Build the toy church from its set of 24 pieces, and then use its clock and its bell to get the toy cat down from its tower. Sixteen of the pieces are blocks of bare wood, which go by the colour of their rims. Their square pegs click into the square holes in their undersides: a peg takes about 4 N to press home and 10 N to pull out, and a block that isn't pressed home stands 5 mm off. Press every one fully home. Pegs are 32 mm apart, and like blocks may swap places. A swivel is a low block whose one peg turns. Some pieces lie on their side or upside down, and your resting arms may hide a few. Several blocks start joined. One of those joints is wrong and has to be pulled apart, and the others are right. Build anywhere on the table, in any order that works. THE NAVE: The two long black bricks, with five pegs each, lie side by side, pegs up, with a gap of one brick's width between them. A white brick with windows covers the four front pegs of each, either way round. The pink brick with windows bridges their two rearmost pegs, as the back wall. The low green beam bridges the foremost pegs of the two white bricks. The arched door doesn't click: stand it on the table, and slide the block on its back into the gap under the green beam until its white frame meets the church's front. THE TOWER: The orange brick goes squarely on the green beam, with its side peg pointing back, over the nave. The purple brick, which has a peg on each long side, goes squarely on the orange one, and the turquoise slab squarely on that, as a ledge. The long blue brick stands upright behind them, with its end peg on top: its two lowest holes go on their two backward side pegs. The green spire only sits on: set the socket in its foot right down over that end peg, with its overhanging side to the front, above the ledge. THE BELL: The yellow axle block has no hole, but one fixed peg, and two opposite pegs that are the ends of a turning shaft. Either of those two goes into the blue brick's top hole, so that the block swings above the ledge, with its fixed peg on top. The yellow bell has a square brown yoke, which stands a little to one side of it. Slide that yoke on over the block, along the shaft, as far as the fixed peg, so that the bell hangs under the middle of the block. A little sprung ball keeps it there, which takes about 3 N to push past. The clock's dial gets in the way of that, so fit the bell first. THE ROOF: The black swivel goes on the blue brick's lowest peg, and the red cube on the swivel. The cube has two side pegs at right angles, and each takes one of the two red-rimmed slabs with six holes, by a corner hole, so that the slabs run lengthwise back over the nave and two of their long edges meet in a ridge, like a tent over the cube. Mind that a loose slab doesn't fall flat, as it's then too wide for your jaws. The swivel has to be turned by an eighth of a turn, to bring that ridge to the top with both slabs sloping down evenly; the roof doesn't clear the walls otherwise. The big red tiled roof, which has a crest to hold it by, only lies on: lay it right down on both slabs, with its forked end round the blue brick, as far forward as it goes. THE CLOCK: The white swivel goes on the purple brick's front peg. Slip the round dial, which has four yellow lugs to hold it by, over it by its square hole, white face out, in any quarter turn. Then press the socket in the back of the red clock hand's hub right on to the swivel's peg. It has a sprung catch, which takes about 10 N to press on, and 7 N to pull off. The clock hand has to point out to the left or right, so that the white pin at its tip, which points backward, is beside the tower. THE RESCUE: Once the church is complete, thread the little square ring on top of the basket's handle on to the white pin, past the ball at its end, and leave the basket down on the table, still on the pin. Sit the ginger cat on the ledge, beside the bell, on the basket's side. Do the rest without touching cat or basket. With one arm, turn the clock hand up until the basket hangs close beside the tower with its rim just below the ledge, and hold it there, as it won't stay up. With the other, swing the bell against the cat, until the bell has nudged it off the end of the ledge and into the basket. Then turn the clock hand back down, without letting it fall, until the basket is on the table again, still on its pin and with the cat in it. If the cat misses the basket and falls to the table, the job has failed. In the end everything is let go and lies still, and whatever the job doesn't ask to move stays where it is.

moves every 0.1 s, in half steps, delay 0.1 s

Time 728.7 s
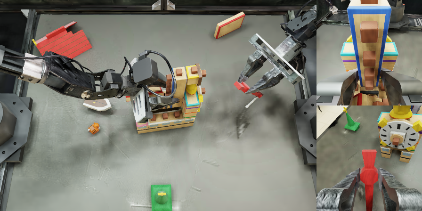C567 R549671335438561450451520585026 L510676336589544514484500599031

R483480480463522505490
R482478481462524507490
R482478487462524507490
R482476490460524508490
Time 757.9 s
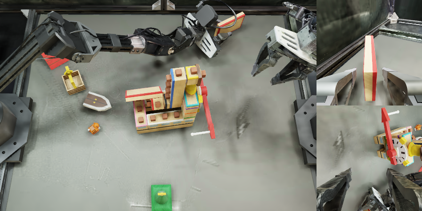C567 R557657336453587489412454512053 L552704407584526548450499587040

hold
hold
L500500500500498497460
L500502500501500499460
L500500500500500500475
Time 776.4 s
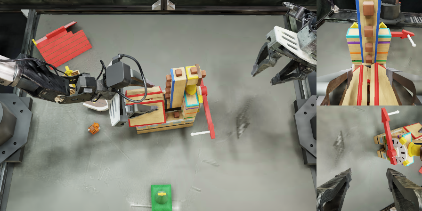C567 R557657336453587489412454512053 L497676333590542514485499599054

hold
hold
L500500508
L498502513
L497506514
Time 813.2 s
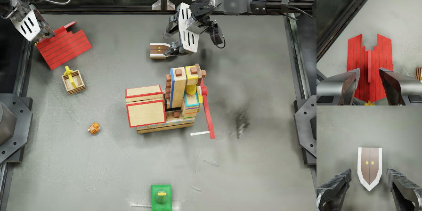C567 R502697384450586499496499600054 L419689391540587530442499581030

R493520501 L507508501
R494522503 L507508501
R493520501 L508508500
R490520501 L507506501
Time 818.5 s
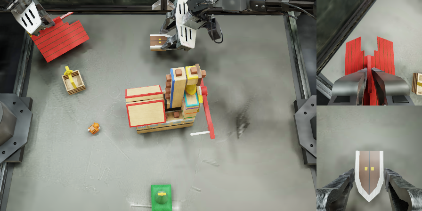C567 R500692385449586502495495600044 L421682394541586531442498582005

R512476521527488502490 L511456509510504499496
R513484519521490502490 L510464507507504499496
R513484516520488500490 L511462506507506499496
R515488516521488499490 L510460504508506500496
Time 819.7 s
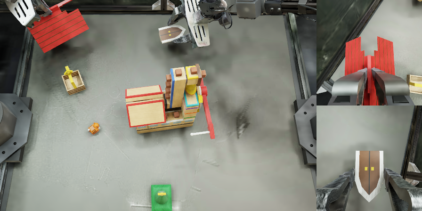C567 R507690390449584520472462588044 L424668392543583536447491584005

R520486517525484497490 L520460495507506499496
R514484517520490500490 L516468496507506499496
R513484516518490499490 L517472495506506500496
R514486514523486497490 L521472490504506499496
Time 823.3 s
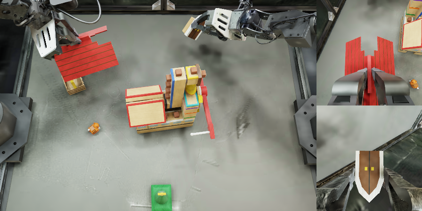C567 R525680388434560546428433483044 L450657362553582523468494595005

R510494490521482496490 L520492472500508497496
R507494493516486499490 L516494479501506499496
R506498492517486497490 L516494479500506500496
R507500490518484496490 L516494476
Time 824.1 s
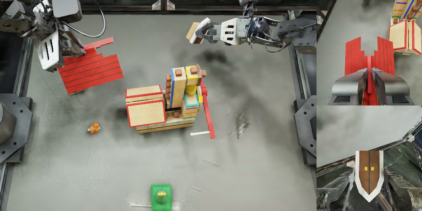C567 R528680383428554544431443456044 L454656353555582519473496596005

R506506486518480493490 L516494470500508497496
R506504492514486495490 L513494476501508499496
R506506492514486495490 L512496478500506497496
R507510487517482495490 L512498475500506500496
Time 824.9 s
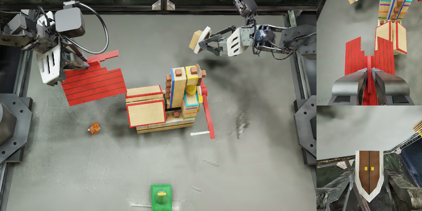C567 R529682378423551538439458433044 L458655343557581515478498597005

R507516485517480495490 L515498469499508499496
R506514489511484494490 L512500478500506500496
R506516486511484494490 L513500476500506500496
R507520482513482493490 L517500475501506499496
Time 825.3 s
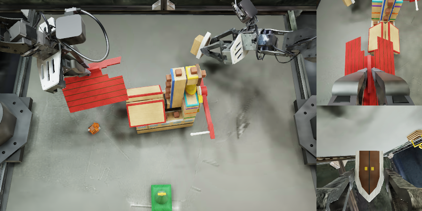C567 R530683375420550534446466423044 L459655339558581512480499598005

R507522476514480495490 L519502471501508499496
R507520482510484496490 L517500478501506499496
R507520482510484496490 L517504478501506501496
R509520480511482494490 L521504479
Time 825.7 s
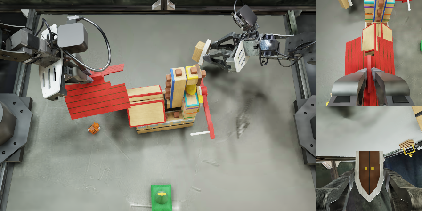C567 R531685371418549529454474415044 L461655334558581510483500599005

R509522475511480494490 L526504475500506500496
R507520479509484494490 L523500480
R509522477507484496490 L526498486501504499496
R510522476509482497490 L530500488
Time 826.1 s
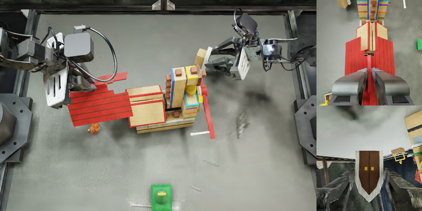C567 R532687367416550523464482409044 L463657331557582508485501599005

R512522472510480496490 L534502486500504500496
R510520473507482496490 L533502488
R509518475509482497490 L533502493501504501496
R512518475509482497490 L534504495
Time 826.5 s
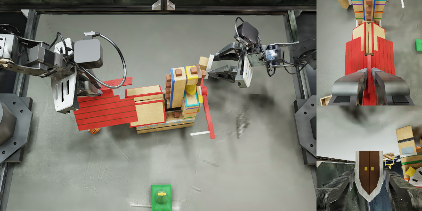C567 R534689362415549516475489404044 L466660329555583507486501599005

R513520470509482497490 L534508498
R513520473506484497490 L534504498501502499496
R510518473506484497490 L534504500503502500496
R509516472507482499490 L531504500
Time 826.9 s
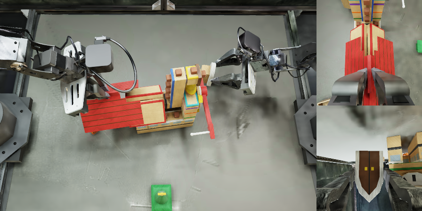C567 R535691357413549510486495401044 L470662328554584507486501599005

R512518469504482499490 L531506500501500501496
R515520469504482499490 L531506500
R510514479501488499490 L527502499
R507516479501490499490 L528502500
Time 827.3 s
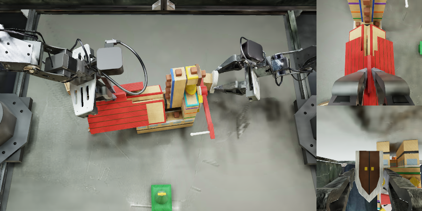C567 R537692352413549503497500400044 L473665328552585507485501599005

R506518475501488499490 L531506500501502499496
R505520468501484499490 L534510503
R505518470500486500490 L530506502503502500496
R502520470499490499490 L530504505
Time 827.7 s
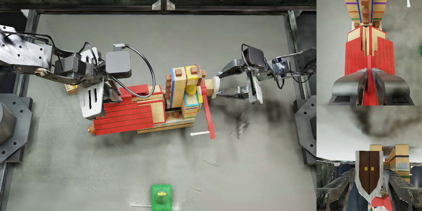C567 R538694348413549498504503400044 L476668328550586507485500599005

R496522470497490497490 L528502506501502499496
R495522472494492497490 L530500505
R495520474494492497490 L528500506501500499496
R496516482496494499490 L524498507
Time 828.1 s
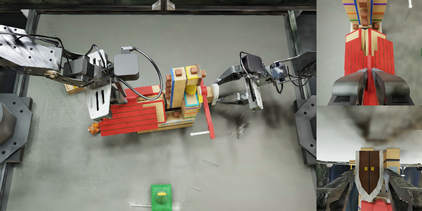C567 R537696344413549493510503401044 L479670328549587507485500599005

R495516486 L520496506
R493516484 L518496504
R492514486496496499490 L517496506
R492514486496496499490 L518494507
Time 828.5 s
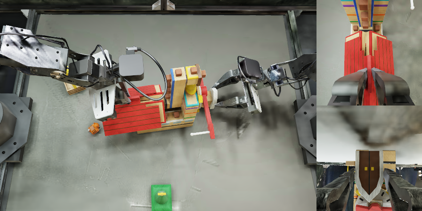C567 R536698341413549490512503401044 L481671329549587508485500599005

R492512489 L515494507
R490510490499498499490 L517492506
R490508493 L517492506
R489508494 L518492504
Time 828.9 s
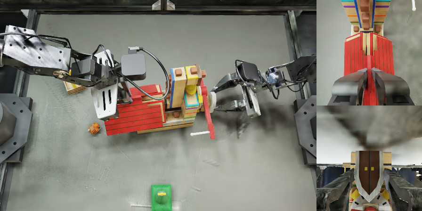C567 R535699339414550489514502401044 L482672329549587508485500599005

R487508496497498500490 L520492506
R486508497 L521492507
R486506497 L523492509
R489504497 L520490506
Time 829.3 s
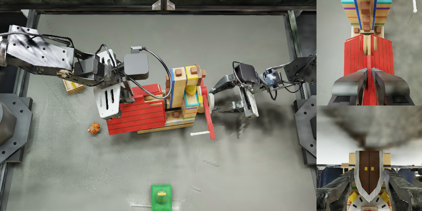C567 R534700339414550488515501401044 L483672330548587508485500599005

R487504498 L516488504
R486504500 L513490504
R484504498 L511490503
R487506498 L511488503
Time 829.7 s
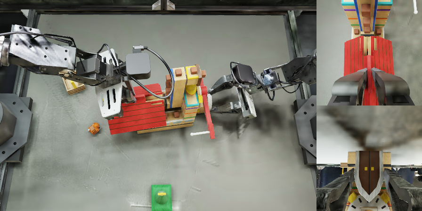C567 R532699338414549488515502401044 L484672330548587508485500599005

R490506498 L511490503
R493504501 L508494503
R494506500 L506496503
R496506501 L503496503
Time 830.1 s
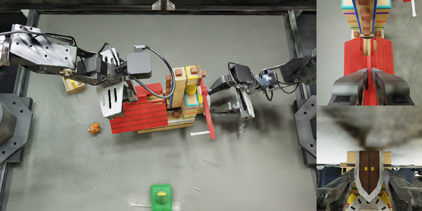C567 R531699338414549487515502401044 L485671330550586508485500599005

R496506501 L503498503
R497504500
hold
hold
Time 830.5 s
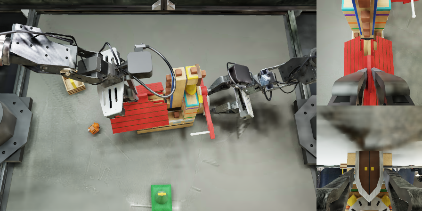C567 R531700338414550487515501401044 L485671330550586508485500599005

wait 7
R499502499 L501500501500500503496
R493504499 L504500504
R493504499 L504500501
R493504499 L503502503497500503496
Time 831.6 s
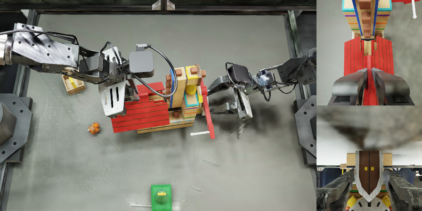C567 R530700338414550487515500401044 L486671331549587508485499599005

R493504499 L506500503
R494502500 L504502504
L506500503
L506500503500500503496
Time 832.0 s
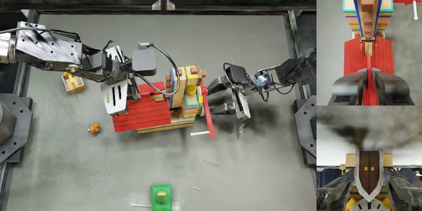C567 R529701338414550487515500401044 L487671332549587507485500599005

L504498501
hold
hold
hold
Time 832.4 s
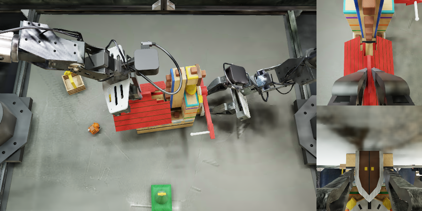C567 R529701338414550487515500401044 L488671332548588507485500599005

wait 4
R499500499 L503500500
R496500499 L507500499
R493500496 L507500499
R493500499 L508500500
R493500499 L508498500
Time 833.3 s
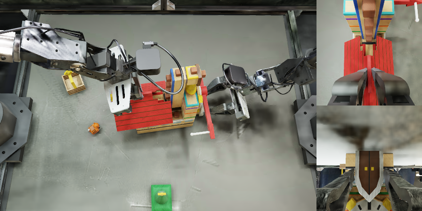C567 R528701338414550487515500401044 L489671332548588507485500599005

R493500499 L508498500
R493502499 L510500499
R493500499 L508500500
R496500499 L504502499
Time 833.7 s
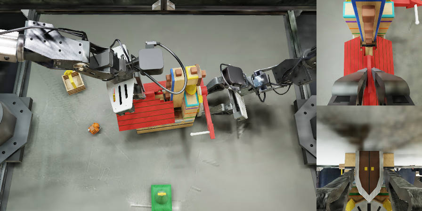C567 R527701337414550487515501401044 L490671332548588507485500599005

hold
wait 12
R494500500 L504500501
R490500498 L511500503
R492498500 L508500500
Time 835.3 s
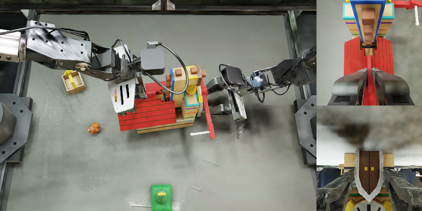C567 R526701337414550487515501401044 L491671332548588507485500599005

R491498503 L510500502
R493500501 L510500502
R491500503 L508500500
R490500501 L508502503
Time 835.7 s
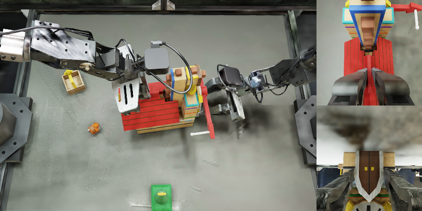C567 R525701337414550487516501401044 L493671332548587507485500599005

R489500500 L508502503
R492500500 L508502503
R492500500 L508500503
R493500501 L507502504
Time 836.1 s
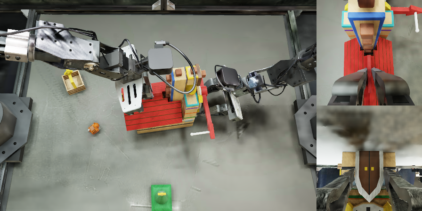C567 R524701337414550487516501401044 L495671332548587507485500599005

R493500501 L506502503
R493502501 L506502503
R492500500 L504504504
R493502501 L504504504
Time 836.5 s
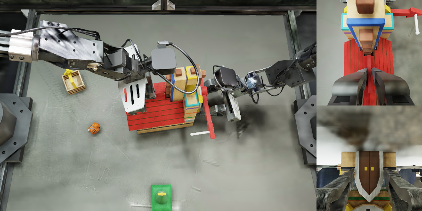C567 R523701337414550487515501401044 L496671333548588507485500599005

R494504503 L503506503
R496502501 L504506504
R496502501 L503506503
R496502501 L501506504
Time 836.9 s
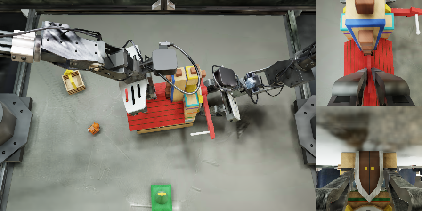C567 R523702337414549487515500401044 L496672333547588507486500599005

R496502504 L503506506
R494502503 L503506503
R494500503 L503506506
R496502504 L503506503
R494502503 L503506503
R496502501 L501506504
R496502501 L503506506
R496502501 L503506503
R496502501 L503506506
R496502501 L503506506
R496502501 L503506503
R494500503 L503506503
R496502501 L501506504
R496502501501500499514 L501504501
R496502501501500499511 L500500497
R504498504500500500510 L499502499500500500518
R517492506 L499500499500500500518
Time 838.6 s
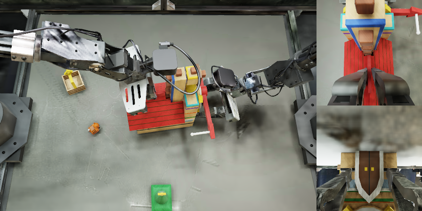C567 R522702336414550487516501401053 L496672333548588507486500599007

R527486507 L496490499500500500513
R534482509500504500500 L493478499500500497500
R528486506 L494476497
R528488506 L493468496
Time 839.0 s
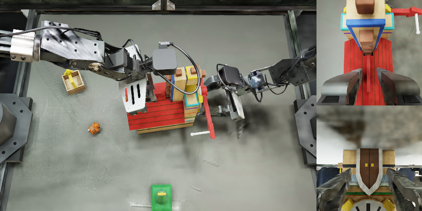C567 R525700337414549487516501401054 L496671333548588507486500599022

R531486506 L490466496
R535484507 L489462494
R528490506 L492470494
R527490505 L489468494
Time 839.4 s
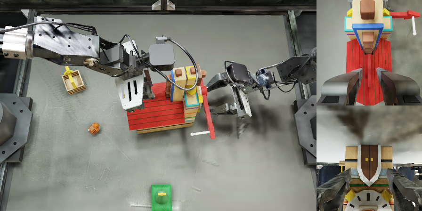C567 R529697338414549487516501401054 L495667333548587507485500599022

R530490505 L486464494
R534488506 L482464493
R537488506 L482462493
R525492506 L483464486501508499531
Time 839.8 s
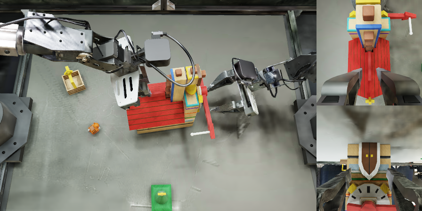C567 R533695338414549487516501401054 L493663333548587507485500599022

R516498504 L486464480504516499531
R510502502 L486470477503518500519
R508504500 L492478472504524501500
R507502501 L498486466506530503500
